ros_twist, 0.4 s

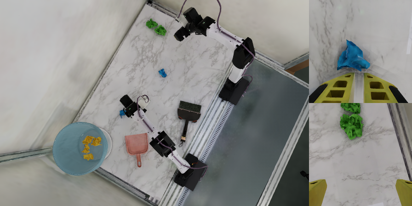R 444 -417 149, 48 -12 -87, -24 -97 0, 88. L 430 127 18, -5 -15 -99, -99 10 3, 7. Camera 282 197 1344, 7 -12 -99, -87 -49 0

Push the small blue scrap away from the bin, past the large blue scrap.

right_twist: {linear: {x: 0.000, y: 0.000, z: 0.000}, angular: {x: 0.00, y: 0.00, z: 0.00}}
right_gripper: {position: 0.089}
left_twist: {linear: {x: -0.006, y: -0.098, z: 0.001}, angular: {x: 0.01, y: -0.01, z: 0.14}}
left_gripper: {position: 0.006}
